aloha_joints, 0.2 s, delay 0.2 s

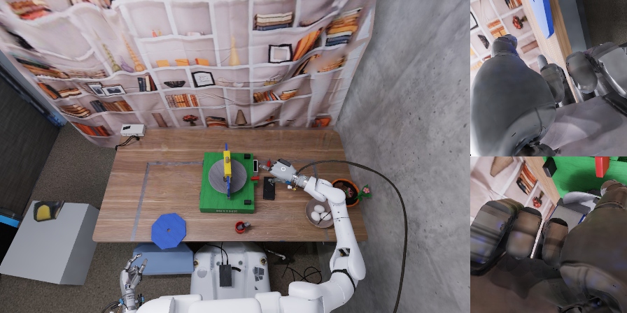R joints -37 -54 -12 -84 -50 53 -3, 580 -197 215, 44 32 -84, -63 -56 -54, 71, tips -60 -123 233, -55 -206 233, -19 -137 132, 1 -142 128, 18 -151 119. L joints 115 15 -16 -89 -35 -45 -7, 198 416 60, 75 -64 -14, 50 70 -51, 38, tips -81 141 222, -81 190 223, -42 139 132, -21 145 131, -2 149 119. Camera 58 -13 1304, 49 -2 -87, -1 -100 1
[2.011, 0.260, -0.274, -1.561, -0.606, -0.791, -0.114, 0.41, -0.081, 0.141, 0.222, -0.081, 0.190, 0.223, -0.042, 0.139, 0.132, -0.021, 0.145, 0.131, -0.002, 0.149, 0.119, -0.647, -0.943, -0.215, -1.472, -0.875, 0.927, -0.055, 0.76, -0.060, -0.123, 0.233, -0.055, -0.206, 0.233, -0.019, -0.137, 0.132, 0.001, -0.142, 0.128, 0.018, -0.151, 0.119]

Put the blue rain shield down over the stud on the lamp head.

[2.154, 0.264, -0.240, -1.881, -0.891, -0.397, 0.005, 0.40, -0.081, 0.141, 0.222, -0.081, 0.190, 0.223, -0.042, 0.139, 0.132, -0.021, 0.145, 0.131, -0.002, 0.149, 0.119, -0.809, -1.053, -0.156, -1.658, -1.405, 0.819, -0.417, 0.94, -0.063, -0.117, 0.232, -0.058, -0.214, 0.232, -0.019, -0.138, 0.131, 0.001, -0.142, 0.128, 0.018, -0.151, 0.119]
